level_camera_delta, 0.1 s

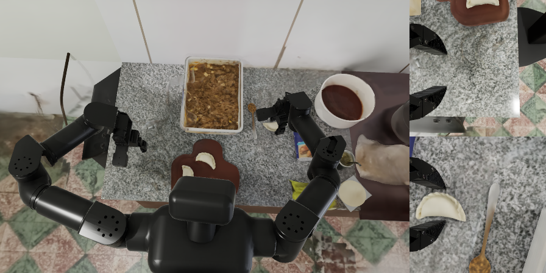R 353 1338 566, 0 100 0, -22 0 97, 60. L -288 1208 405, -1 100 0, -100 -1 7, 61. Camera 1356, 1 93 36, 100 -1 0

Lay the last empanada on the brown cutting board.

R500507499500500500494 L500500500500500500501
